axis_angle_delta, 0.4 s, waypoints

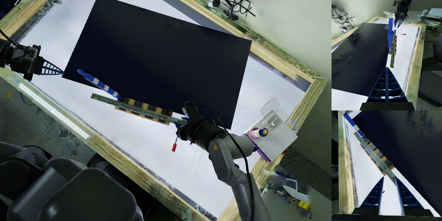R 404 -60 92, 7 61 -79, 92 -34 -18, 31. L 271 396 186, 41 -75 -53, -88 -48 1, 0. Camera 249 -66 927, 18 9 -98, 60 -80 4

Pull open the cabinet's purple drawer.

right position: 2.9 -10.3 0.1; rotation: -0.16 -0.01 -0.99 26.2
left position: 0.0 0.0 0.0; rotation: 0.14 -0.90 -0.42 0.1
